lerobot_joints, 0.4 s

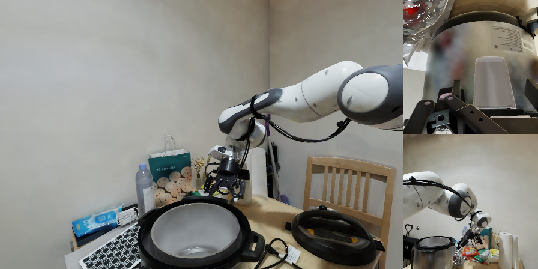R joints -15 58 14 -60 26 91 -128, 676 73 187, -32 64 -70, -89 -45 0, 80. Camera 201 468 535, 81 -57 -16, -58 -81 -5
{"j1.pos": -15.3, "j2.pos": 57.8, "j3.pos": 13.9, "j4.pos": -60.1, "j5.pos": 26.4, "j6.pos": 90.8, "j7.pos": -128.2, "grip.pos": 91}

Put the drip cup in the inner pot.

{"j1.pos": -14.7, "j2.pos": 54.9, "j3.pos": 14.2, "j4.pos": -68.1, "j5.pos": 27.0, "j6.pos": 96.2, "j7.pos": -129.5, "grip.pos": 91}
